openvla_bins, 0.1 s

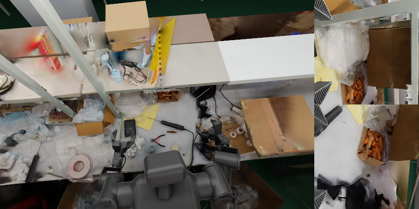R 318 119 1108, -30 -45 84, 93 -34 15, 108. L -218 165 1096, 8 -77 63, 100 8 -3, 108. Camera 1289, -2 -42 -91

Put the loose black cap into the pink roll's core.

128 128 128 128 128 128 255 127 133 130 121 126 136 160
